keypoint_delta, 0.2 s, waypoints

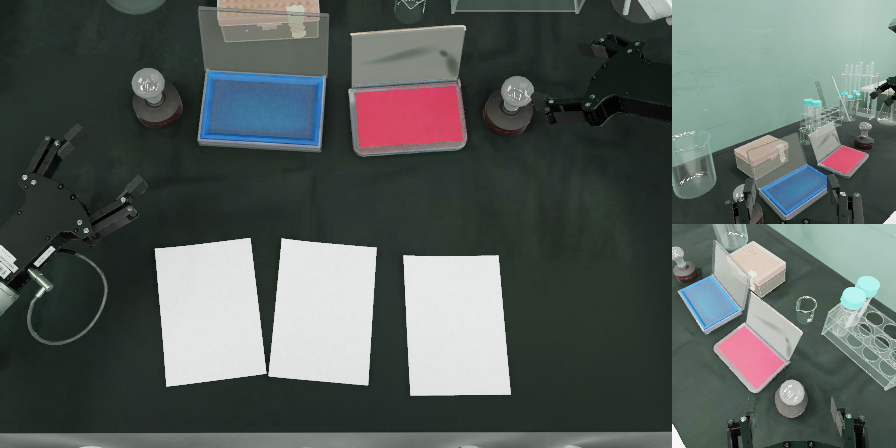R 227 712 379, -59 63 50, 64 -1 77, 70. L -210 706 284, 64 0 77, 76 -4 -64, 70. Camera 859, 1 95 31, 100 -1 0

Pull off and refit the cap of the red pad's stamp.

R502491499497498498503498505 L500500500503500497497500503
